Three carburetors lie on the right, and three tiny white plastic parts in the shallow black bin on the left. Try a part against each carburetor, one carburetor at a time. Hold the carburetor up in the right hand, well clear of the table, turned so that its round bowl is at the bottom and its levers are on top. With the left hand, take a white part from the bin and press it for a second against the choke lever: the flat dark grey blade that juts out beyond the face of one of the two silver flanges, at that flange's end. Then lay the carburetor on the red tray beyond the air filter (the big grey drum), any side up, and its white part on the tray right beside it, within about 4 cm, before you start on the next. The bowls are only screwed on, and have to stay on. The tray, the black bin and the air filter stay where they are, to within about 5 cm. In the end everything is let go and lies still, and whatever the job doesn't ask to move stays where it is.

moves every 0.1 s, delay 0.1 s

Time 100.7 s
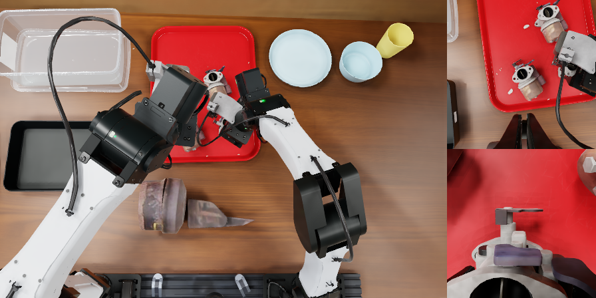C576 R512709317471595513545501589066 L480646303503588547600501492006

hold
R500501500
R500502501
R500502500500500500527
R500502501501500500527
R500502501501500500521 L501509500
R501502501 L503517500
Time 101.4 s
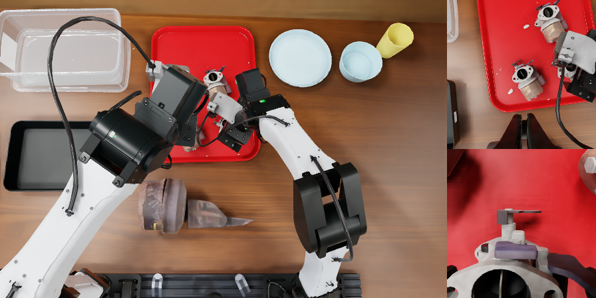C576 R512709317471595513545501589092 L480646303503588547600501492006

R505491498 L505530500
R508480496 L506539498
R512466495 L508542496
R514452500503500501500 L508543495
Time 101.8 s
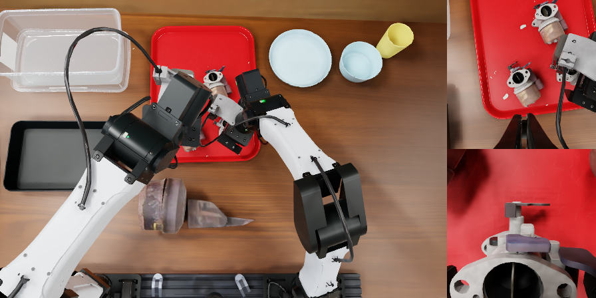C576 R513708314472596510545504589092 L482655305504588548600500492006

R512448504506499501500 L506538495
R516447509508499502500 L505537495
R520447508507499501500 L506537496
R523448507507499501500 L507539495
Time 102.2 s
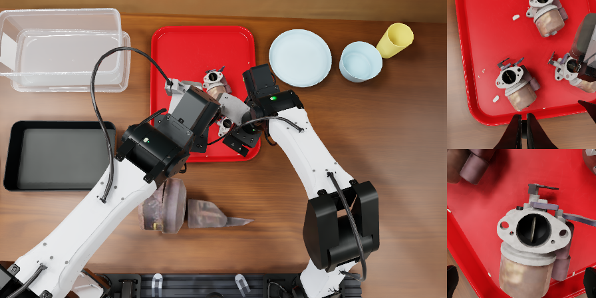C576 R516696310472596507545506589092 L486666305505588548600499491006

R530455507508499501500 L510542494498499502495
R537462505507499501500 L514546494497499503495
R536470504506499501500 L513546494496499504495
R535477504506498501500 L515550493496499505495
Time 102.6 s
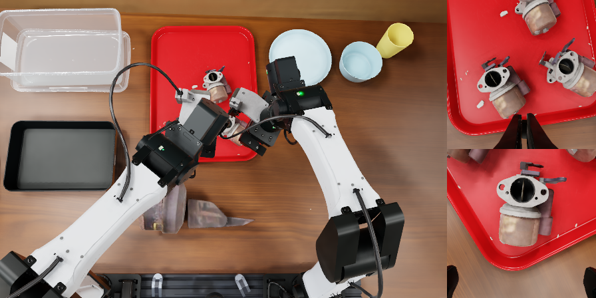C576 R526686309472596509546506589092 L491674304507587550600497491006

R535481502506497501500 L518550492496498504495
R531484501506497500500 L515545492497498504495
R531486499505497500500 L513545492496498504495
R530490495503497500500 L512545494497498505495
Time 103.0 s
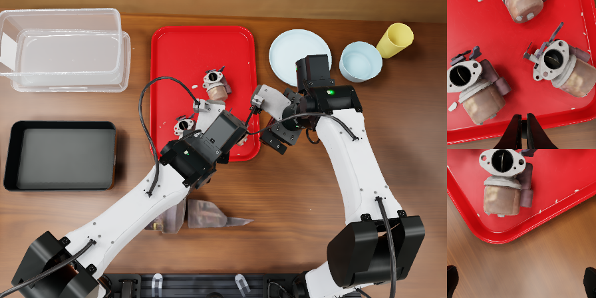C576 R536682310471595512546503589092 L498684303507587549599497490006

R533492494502498500500 L511547495497498505495
R534492494502498499500 L508548495497499505495
R533491493503497499500 L502546497497498505495
R532491494503497499500 L499544498497499505495
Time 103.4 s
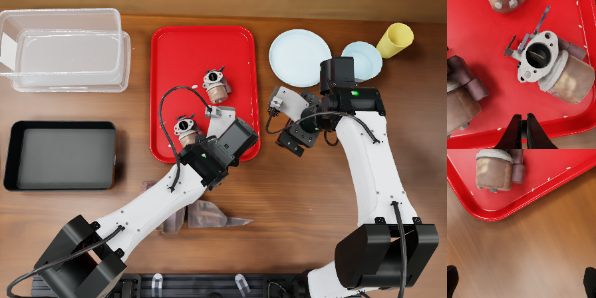C576 R545681309470595512547504588092 L504693304507587549600497491006

R523491495503497499500 L496536496496499505495
R521492496503497500500 L494533495496499505495
R519492496503498500500 L494531496497499504495
R520492497503498500500 L494531497497500504495
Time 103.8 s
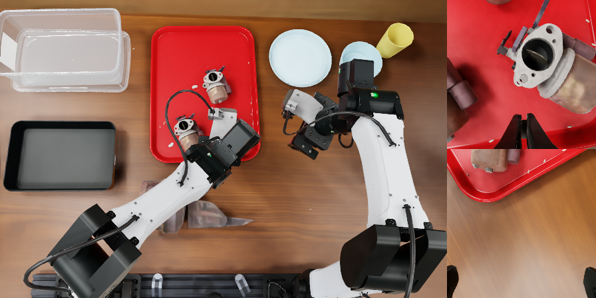C576 R552680307470595512546504589092 L505699305506587549600497491006

R518491497503498499500 L492532495496500505495
R516491497503498499500 L492530495496500505495
R515491499503499499500 L492528496497500505495
R514491499503499499500 L492527495497500505495
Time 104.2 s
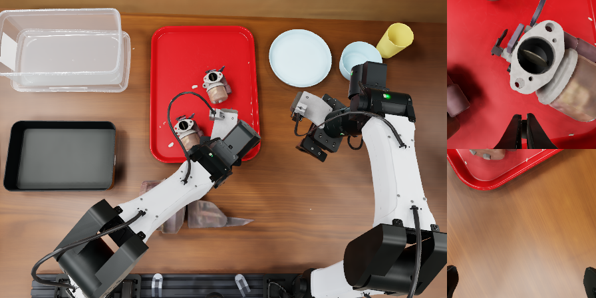C576 R556680306470595511545504589092 L506702305506587549600497491006

R513490500503499499500 L491527495496500505495
R514490500503499499500 L491528495496500505495
R513489501504499499500 L491527496497500505495
R511489503504499499500 L492525495497500505495
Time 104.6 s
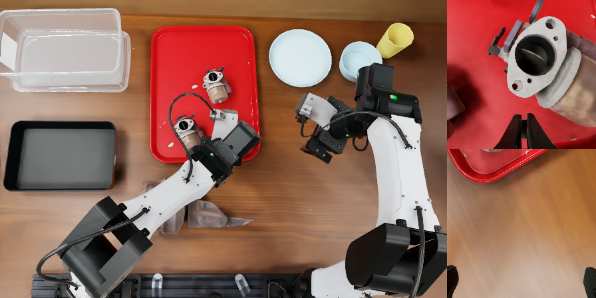C576 R559680305470595510545505589092 L506704306507587549600497491006

R508489503504499499500 L491523494496500505495
R507489504504499499500 L491522494496500505495
R507489505504500499500 L491521494497500505495
R507489505504500499500 L491520494497500505495
